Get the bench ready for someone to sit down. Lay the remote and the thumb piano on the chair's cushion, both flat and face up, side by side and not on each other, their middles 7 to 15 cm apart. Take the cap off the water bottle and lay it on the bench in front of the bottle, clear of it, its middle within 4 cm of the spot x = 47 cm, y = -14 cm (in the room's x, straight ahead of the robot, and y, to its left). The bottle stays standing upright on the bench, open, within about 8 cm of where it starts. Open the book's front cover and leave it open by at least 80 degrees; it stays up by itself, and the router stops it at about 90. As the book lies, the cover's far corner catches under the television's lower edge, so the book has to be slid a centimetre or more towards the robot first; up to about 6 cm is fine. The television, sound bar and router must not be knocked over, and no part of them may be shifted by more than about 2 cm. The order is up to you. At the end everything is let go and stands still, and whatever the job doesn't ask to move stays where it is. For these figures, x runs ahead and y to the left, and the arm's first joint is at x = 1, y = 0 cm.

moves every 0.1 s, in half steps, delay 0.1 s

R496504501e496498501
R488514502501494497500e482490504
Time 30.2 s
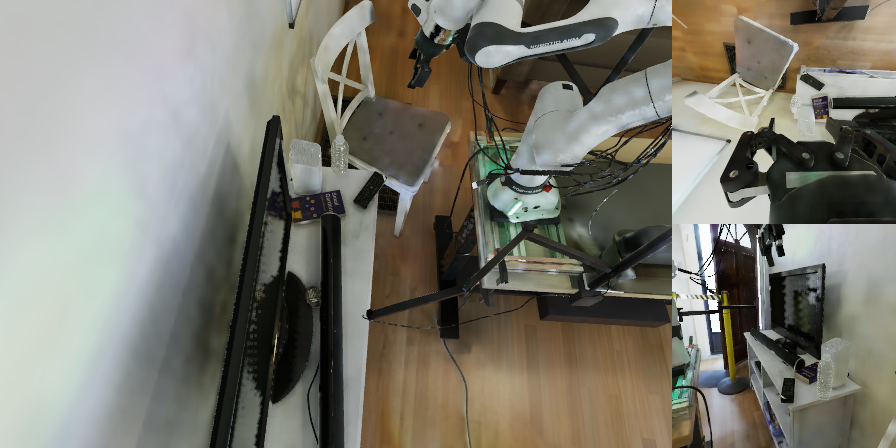C564 R548702463479596520492519402088e674628412

R472530503502488495500e458480508
R453550504504480492500e431468513
R434574506504472488500e399458520
R420598507503464484500e369452526
R409620506502458482500e342452533
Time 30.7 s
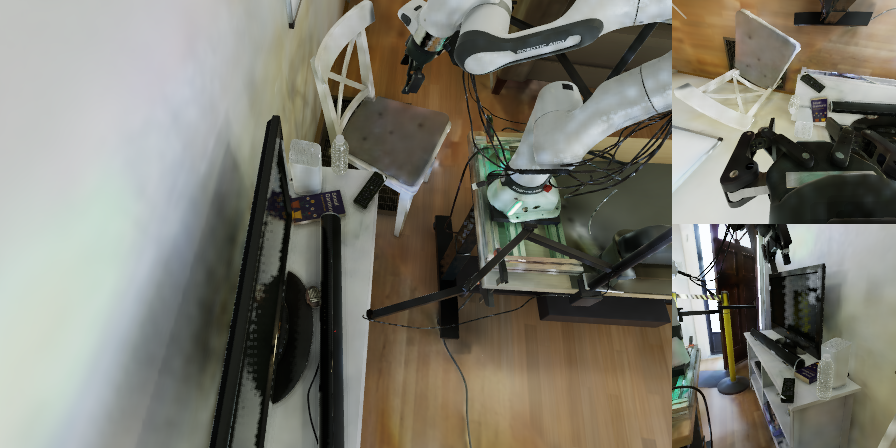C564 R543709463481596520501521402088e666624414

R405640506502454480500e318458538
R401660502501450478500e299470542
R406682499498446477500e284488547
R415700493497446478500e275508553
R427714489493444479500e272528556
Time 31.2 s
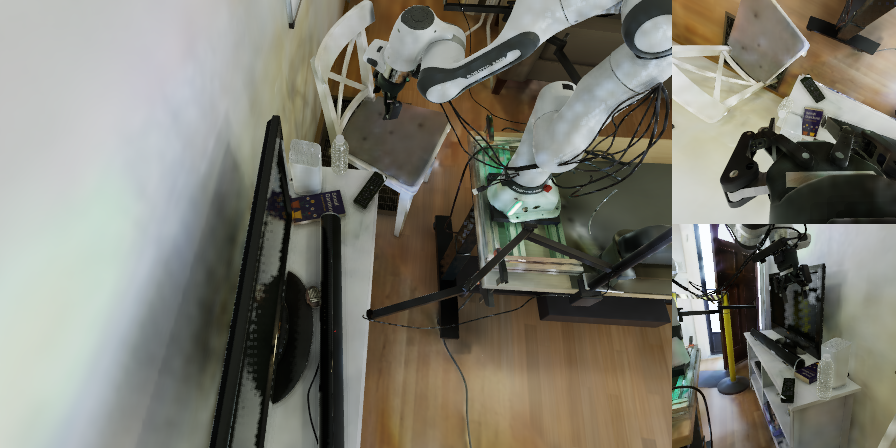C564 R530736462487598517533520408088e638619421

R442724484492446482500e276550556
R457728479490446482500e287572557
R474726473490448484500e301588556
R489718468489452487500e319600552
R502706463488456489500e341608549
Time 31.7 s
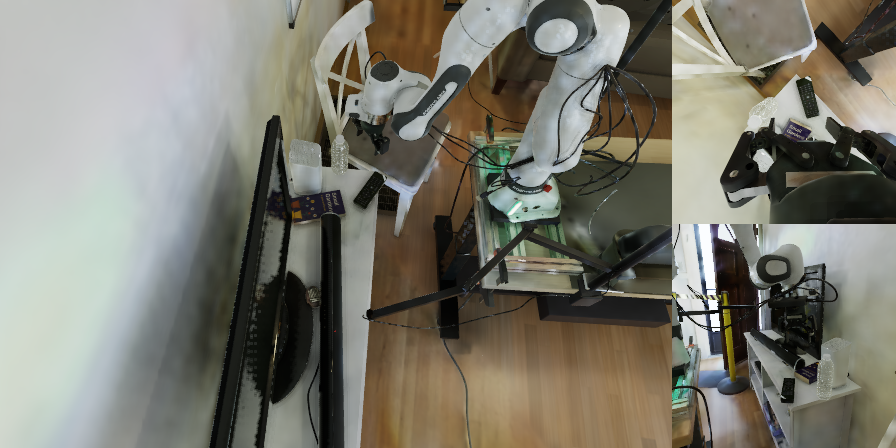C564 R525777457495599509564510424088e602627430

R510688463487460492500e365610543
R515664465487466494500e388604537
R515636469490470497500e411592531
R511604477493478498500e435576525
R505568483494484500500e458552519
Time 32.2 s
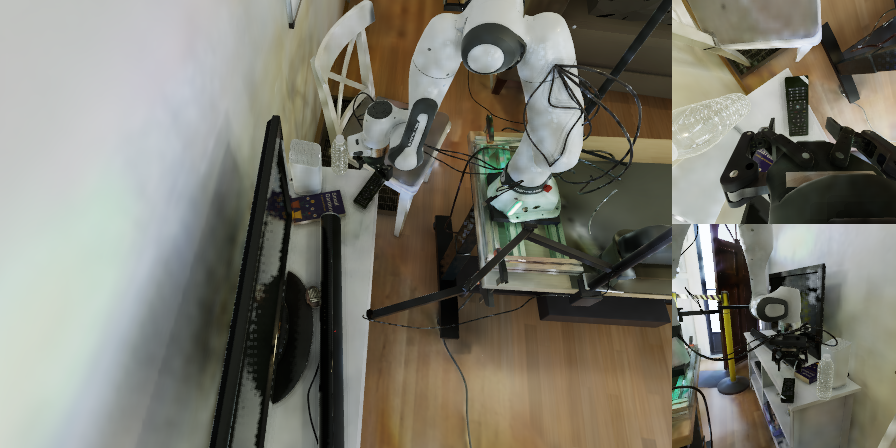C564 R530809450501600502580500440088e579644436

R495536493496490501500e479530514
R489512499497494503500
R486500503
R488496502
R492496501
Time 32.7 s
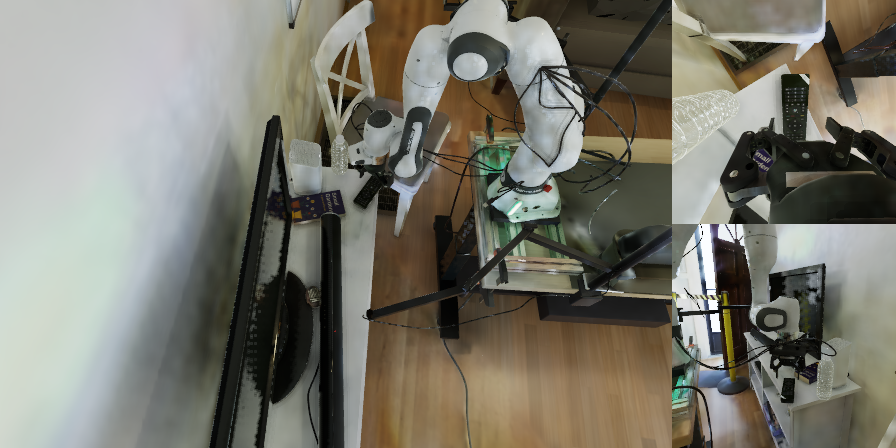C564 R531816449502600500583499444088e575650438

R493498498
R494498500
R496498499
hold
hold
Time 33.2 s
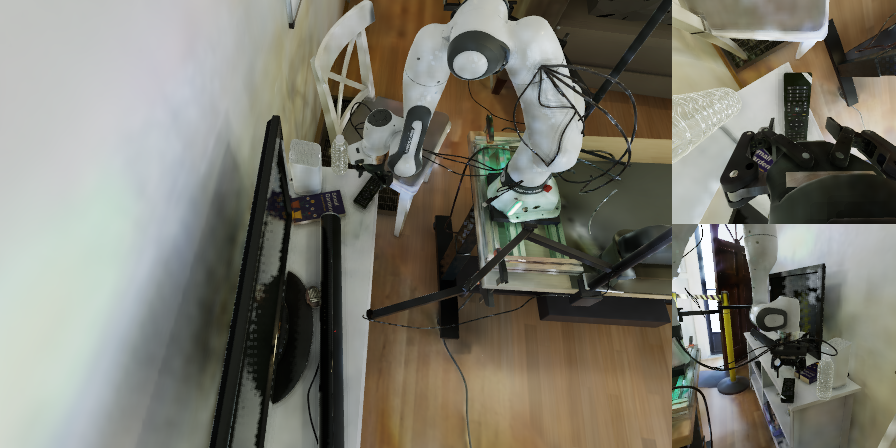C564 R530815449501600500583499445088e575650438

hold
hold
R503520501
R503540501
R503560503500498500493
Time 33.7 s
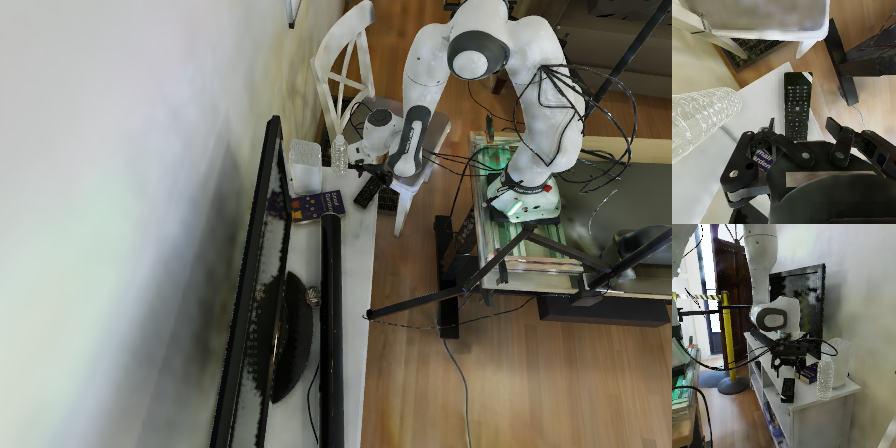C564 R530816448500600499583499445088e574651439

R504572505502498499493
R503574508502498499490
R501570508502498499495
R497556510502498499494
R497546510
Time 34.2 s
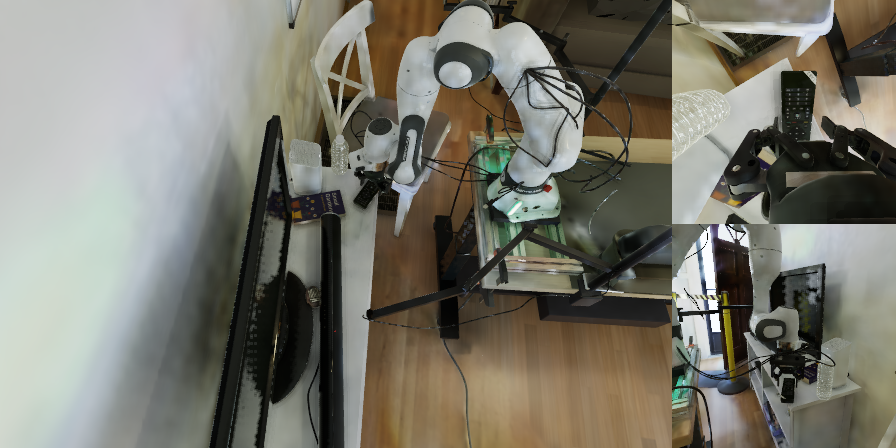C564 R531826448500600498584499445076e569659440

R498530511
R498518511
R499510511504500501460
R499506511504500501460
R501504510504500499460
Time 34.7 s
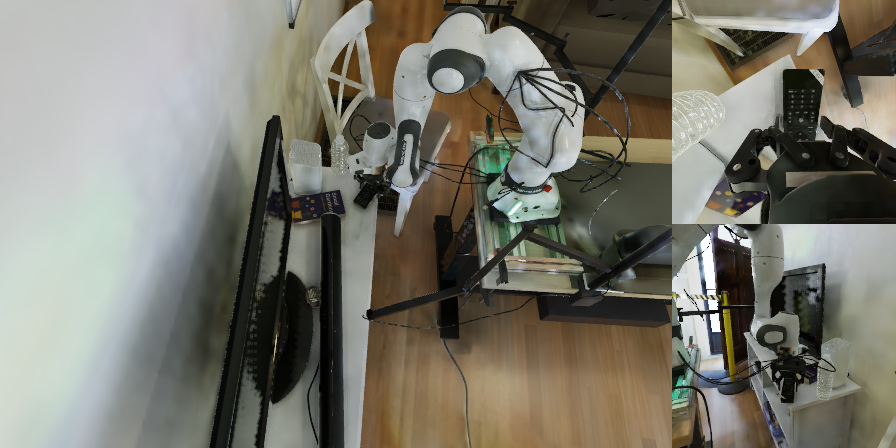C564 R531830448500600498584499445068e567663441

R503504508504500499460
R502506506504498499460
R503506503504500499460
R503506503502500499460
R503506503
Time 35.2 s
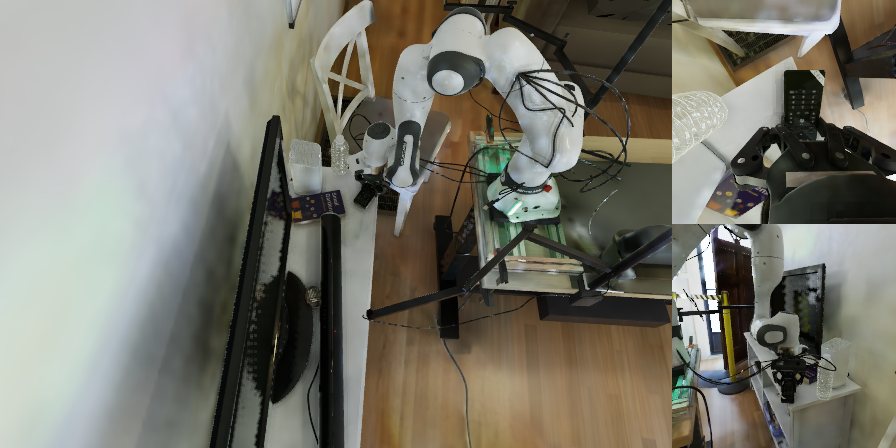C564 R530830449500600500584500446055e567663440

R503506501
R503506501
R503506501
R503500501
R503494501
R503480501
R503466501
R504450501
R503434497
R502422495
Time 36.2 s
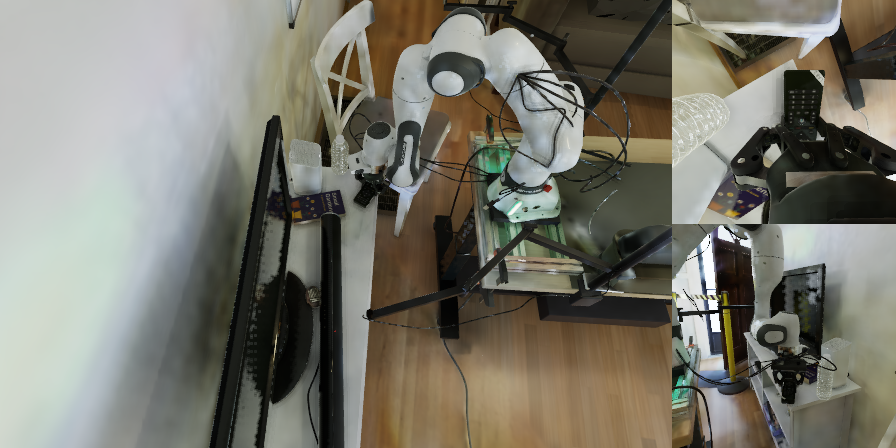C564 R530829450500600500584501446055e567662439

R506416494
R510424492
R513434489
R515448488
R515458488
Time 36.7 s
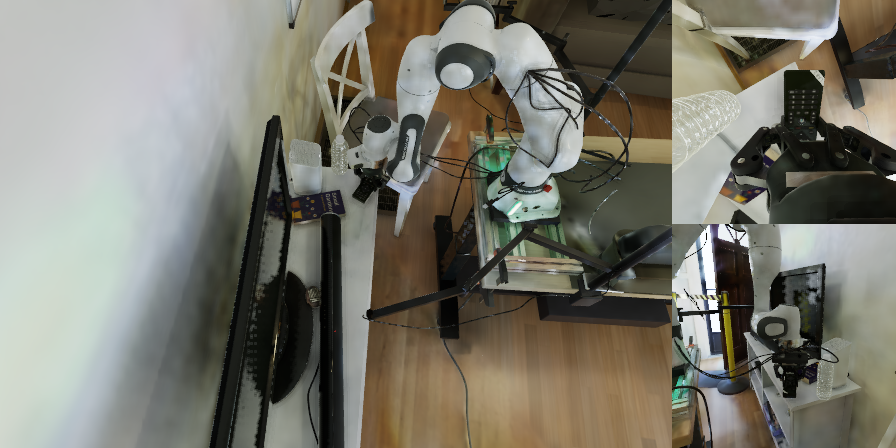C564 R529822450499600501584502446055e570657439

R513464489
R511466490
R505468490
R500472494
R497482497
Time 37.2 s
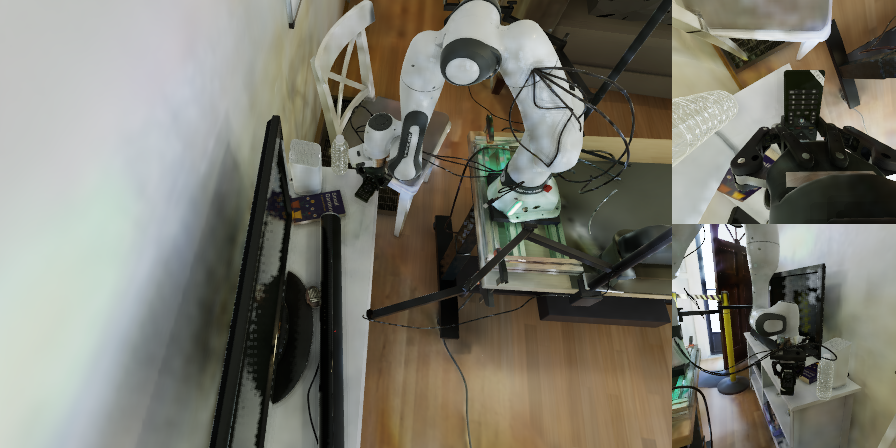C564 R531819449500600500584500445055e572654438

R497492499
hold
R498506501
R498508501
R496508501
R496508501
R496508501
R496508501
R496508501
R496506501
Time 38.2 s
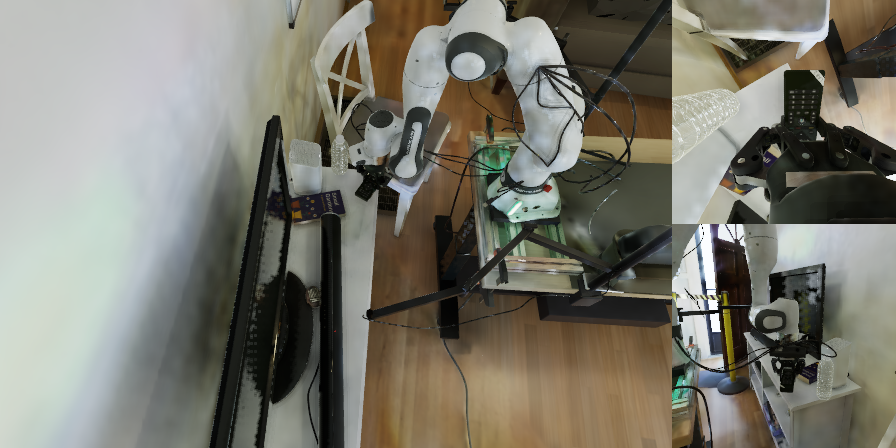C564 R531817449500600500584500445055e574651439

R494504502
R494504502
R495502504
hold
hold
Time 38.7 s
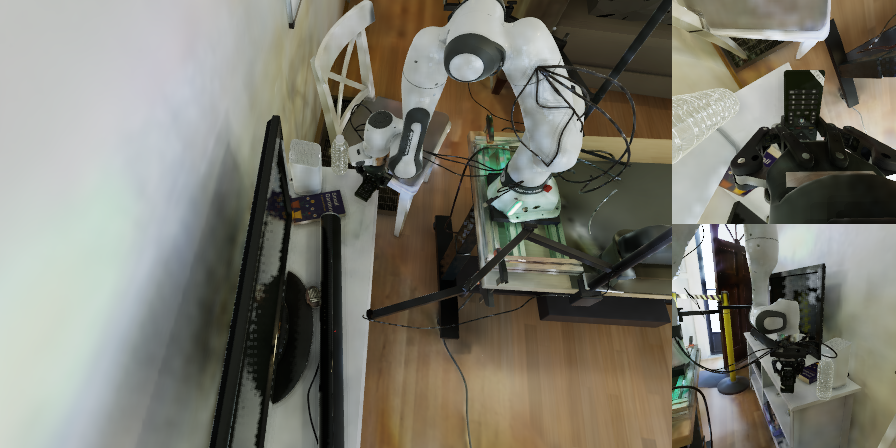C564 R531818449500600500584500446055e574652439

hold
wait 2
R510494518500516500490
R521490537500532500490
R530488557500546500490
R538486567500554500490
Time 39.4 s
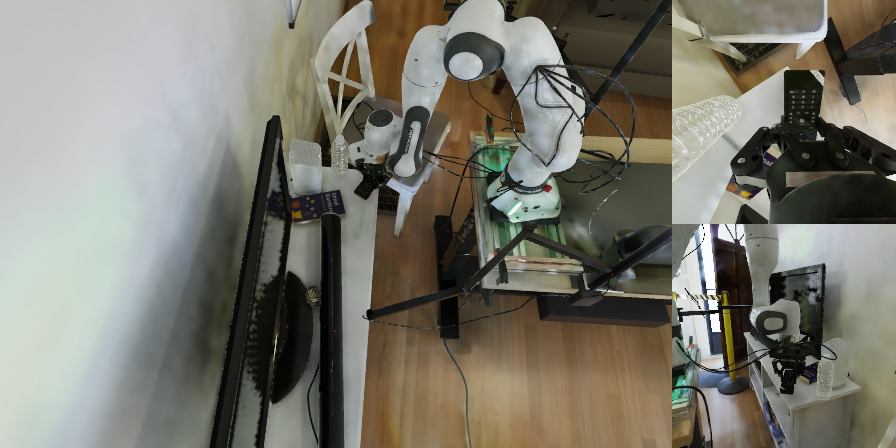C564 R532818452500600500579500439055e574652440

R543488570500558500490
R544488567500560500490
R544490567500560500490
R544494567500558500490
R546500573500556500490
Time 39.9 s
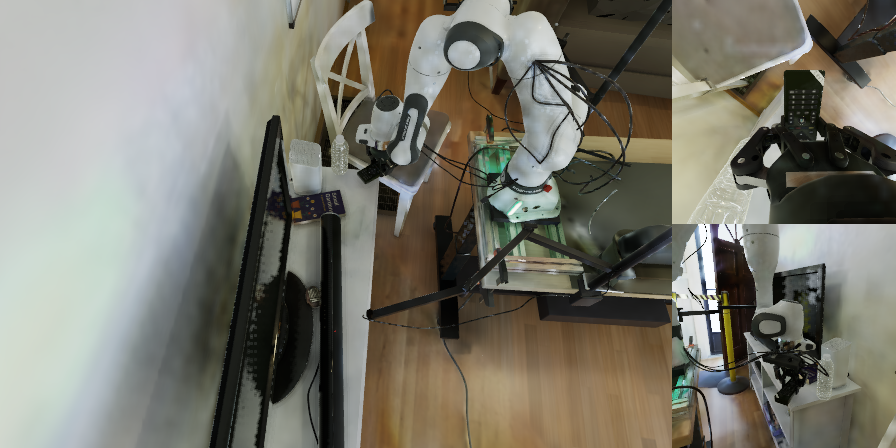C564 R538818466501600500553499416055e577652448

R546506577500556500490
R537508559500544500490
R534516560500542500490
R530524564501544502490
R523526555501538502490
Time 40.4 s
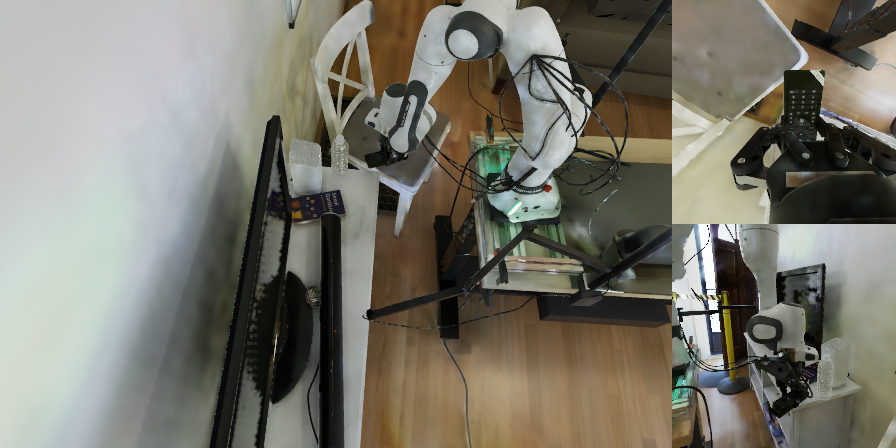C564 R546819480501600500526499404055e580653455

R526534563501540502490
R525538567500542500490
R522536562500540500490
R523542566500542500490
R526544569500544500490
